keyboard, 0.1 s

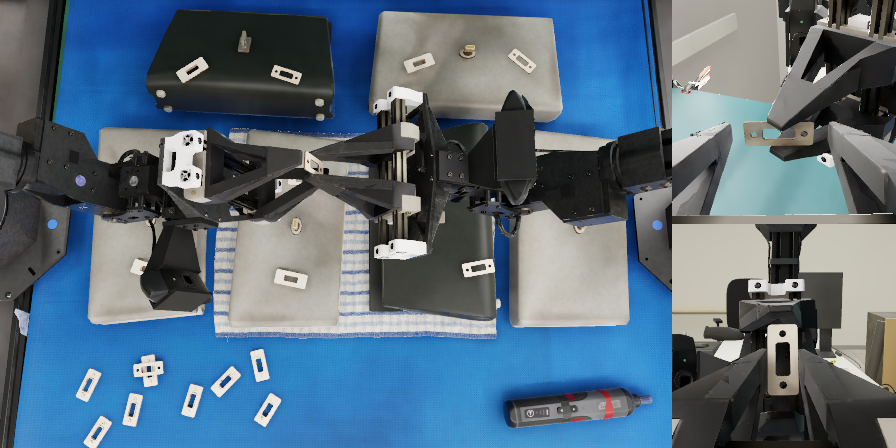R -17 494 158, -93 -37 0, 1 -1 100, 15. L -33 497 153, 93 -37 -2, 37 93 1, 51. Camera 778, -1 98 21, 100 1 0

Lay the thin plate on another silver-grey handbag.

R> x11
